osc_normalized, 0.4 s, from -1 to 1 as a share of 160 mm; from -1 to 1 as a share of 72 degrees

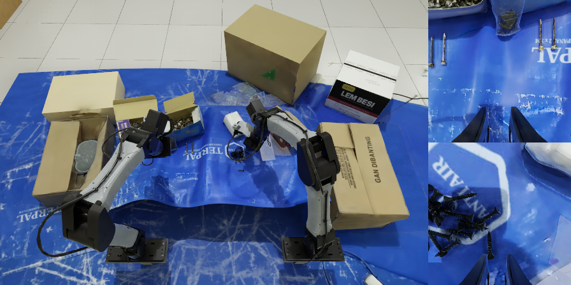R 395 -114 47, 10 21 -97, 84 -55 -3, 15. L 310 234 172, 43 4 -90, 8 -100 0, 17. Camera -185 32 988, 54 0 -84, 0 -100 -1

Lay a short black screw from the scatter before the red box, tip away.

[-0.001, 0.012, -0.011, 0.007, 0.006, 0.005, 0.69, 0.000, 0.000, 0.000, 0.000, 0.000, 0.000, 0.62]
